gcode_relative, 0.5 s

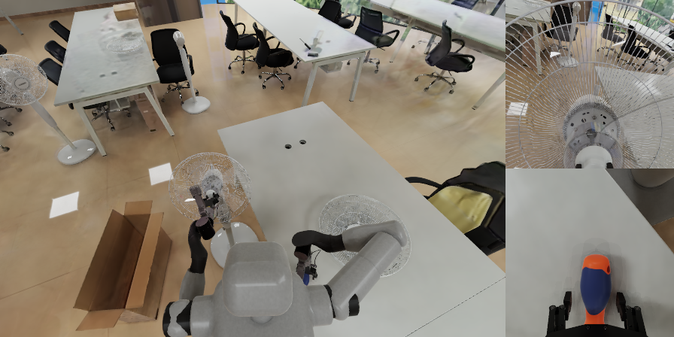R 180 -245 21, -17 -16 -97, 45 87 -22, 58. L 559 197 206, 91 2 -41, 13 -96 24, 32. Camera -107 5 1189, 65 -3 -76, -9 -100 -3

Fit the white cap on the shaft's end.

T1 G91 G1 X0.0 Y0.0 Z0.0 A0.0 B0.0 C0.0 S57.6
T2 G91 G1 X8.1 Y0.2 Z-3.4 A14.4 B0.8 C-6.4 S21.7
